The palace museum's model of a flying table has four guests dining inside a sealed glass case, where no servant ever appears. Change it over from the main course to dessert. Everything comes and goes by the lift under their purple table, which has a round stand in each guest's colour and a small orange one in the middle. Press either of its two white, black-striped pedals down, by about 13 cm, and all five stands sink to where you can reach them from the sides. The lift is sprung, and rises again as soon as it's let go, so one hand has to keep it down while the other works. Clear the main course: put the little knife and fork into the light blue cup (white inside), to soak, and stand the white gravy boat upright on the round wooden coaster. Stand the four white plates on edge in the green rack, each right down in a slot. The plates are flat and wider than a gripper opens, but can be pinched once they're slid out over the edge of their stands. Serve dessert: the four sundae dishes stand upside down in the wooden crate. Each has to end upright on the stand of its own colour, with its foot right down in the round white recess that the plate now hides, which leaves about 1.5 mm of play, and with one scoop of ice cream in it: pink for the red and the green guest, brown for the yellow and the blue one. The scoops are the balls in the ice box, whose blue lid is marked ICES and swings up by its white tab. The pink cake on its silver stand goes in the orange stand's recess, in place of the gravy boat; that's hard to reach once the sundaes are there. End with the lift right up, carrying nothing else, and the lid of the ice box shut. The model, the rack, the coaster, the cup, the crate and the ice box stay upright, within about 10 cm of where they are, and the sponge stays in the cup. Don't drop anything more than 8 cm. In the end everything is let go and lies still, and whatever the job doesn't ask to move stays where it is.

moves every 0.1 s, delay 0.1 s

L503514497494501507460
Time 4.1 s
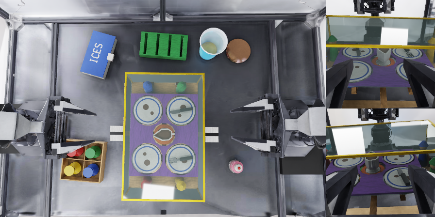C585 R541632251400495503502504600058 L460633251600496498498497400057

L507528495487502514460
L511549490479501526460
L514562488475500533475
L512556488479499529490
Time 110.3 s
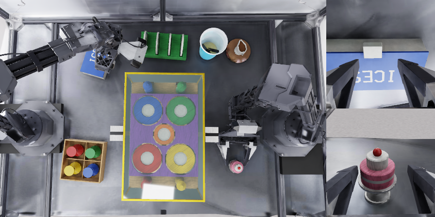C585 R564701215496504400400497504057 L454693315483598505472500404044

R505501498500500497491
R504501499499501497491
R504501499499500498482
R504501499499500497482
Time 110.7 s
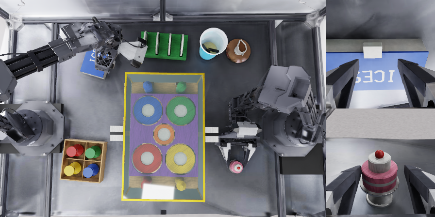C585 R564701214496505400400498504046 L454693315483599505472500404044

R504500499500500498482
R504500499500500498482
R502500500500500499491
R500500500500500500491
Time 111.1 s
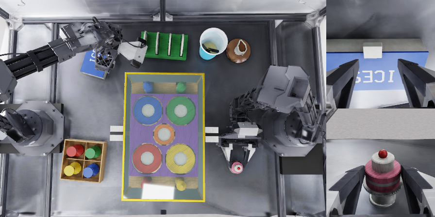C585 R565701214496504400400499504041 L454693315483599505472500404044

R500500500500500500491
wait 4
L500510503
L499520505500501500500
L498527506
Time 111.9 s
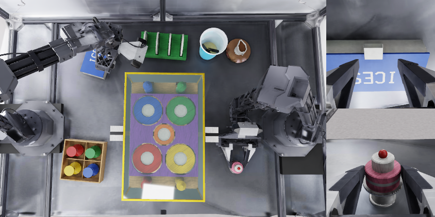C585 R565701214497504400400499503041 L454695315484599505472500404044

L498528505
L497524504
L496522502
L496514501
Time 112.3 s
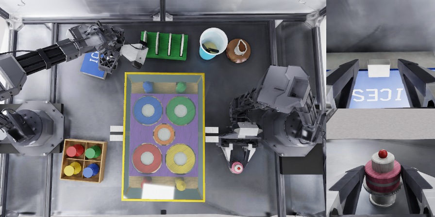C585 R565701214497504400400499503041 L454703317484599505471500404044

L497507500
L498503500500500501495
L498502499500500501495
L498502499500500501495
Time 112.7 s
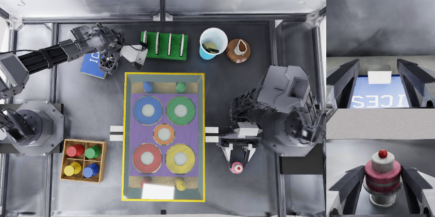C585 R565701214497504400400499503041 L453706317484599505471500404041

L498501499500500501495
L499501500500501500495
L499501499500500500495
L500500500500500500495
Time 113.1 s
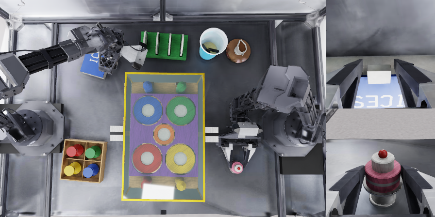C585 R565701214497504400400499503041 L453706317483598505471500404034

L500500500500500500495
L500500500500500500495
L500500500500500500495
L500500500500500500495
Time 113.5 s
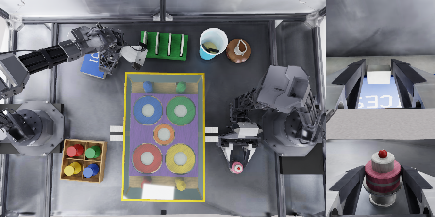C585 R565701214497504400400499503041 L453706317483598505471500404028

L500500500500500500495
L500500500500500500495
L500500500500500500495
L500500500500500500495
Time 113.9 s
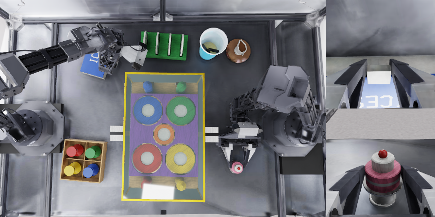C585 R565701214497504400400499503041 L453706317483598505471500404025

L500500500500500500508
hold
hold
hold
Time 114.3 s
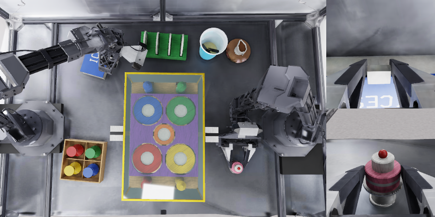C585 R565701214497504400400499503041 L453706317483598505471500404025

R500492500 L499488500500500499500
R500483500 L497476501499500498500
R500478501 L492462503499500496500
R499478501 L489453506500499494500
R499485501 L483452510500499493500
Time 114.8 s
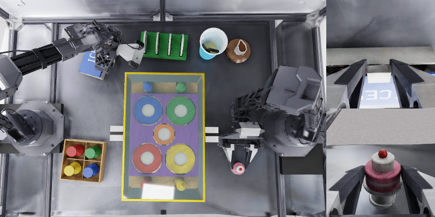C585 R566697214496505400400501504041 L451700316484599503470498405025

R499492500 L478454512500499493500
R499496500 L472461513500499493500
R499497500 L466466514501499494500
R499497500 L462474514500499494500
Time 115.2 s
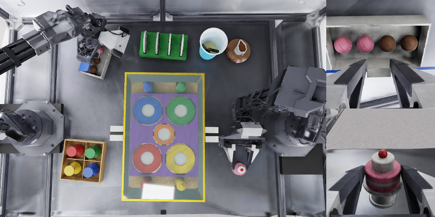C585 R566695214496504400400501504041 L443686320491600501470498405026

R499497500 L459480514500499494500
R499498500 L461488513500499495500
L462494512500498495500
L470498510500499496500
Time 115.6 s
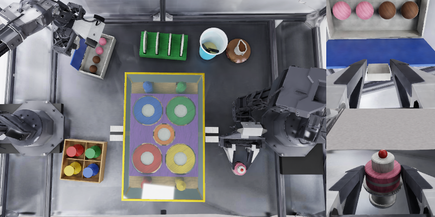C585 R565694214496504400400500504041 L429681324497600499470498405026

L476500508500499497500
L483502506
L486503504500500497500
L488503504500500497500
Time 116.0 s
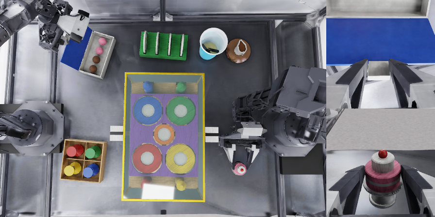C585 R565694214496504400400500504041 L421682327499600499471499404023

L488503504500500497500
L493501503
L495500502
L498499501
